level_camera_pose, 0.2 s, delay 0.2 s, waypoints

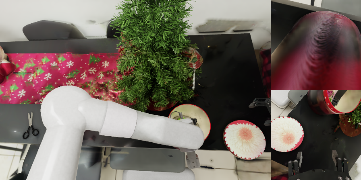R 343 623 174, -40 91 14, -62 -38 69, 69. L 123 805 199, 14 92 37, -97 21 -14, 60. Camera 856, -10 91 41, 99 11 0
R586656294460591514438462569069 L531701300514592537403521486060

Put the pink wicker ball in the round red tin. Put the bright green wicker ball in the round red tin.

R586656294460591514437462568069 L530685297514592538403521486061
